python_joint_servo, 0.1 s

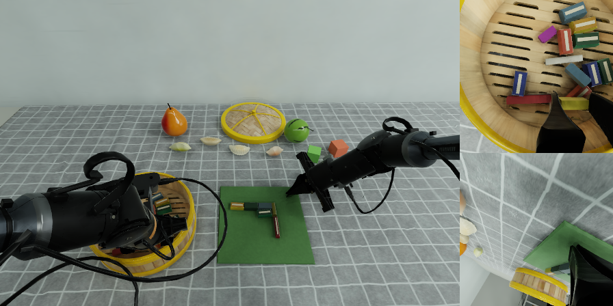R joints 6 117 -66 53 46 33, 382 -130 19, 10 60 -79, -89 -30 -34, 0. L joints -40 85 -41 27 39 -73, 252 176 48, 33 8 -94, 22 -98 0, 40. Camera 4 27 507, 73 -1 -68, -1 -100 0
right.servo_j([0.098, 2.038, -1.152, 0.919, 0.806, 0.578])
right.gripper.move(0.000)
left.servo_j([-0.695, 1.480, -0.708, 0.478, 0.684, -1.275])
left.gripper.move(0.040)

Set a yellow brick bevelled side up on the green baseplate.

left.servo_j([-0.695, 1.482, -0.708, 0.478, 0.684, -1.276])
left.gripper.move(0.035)
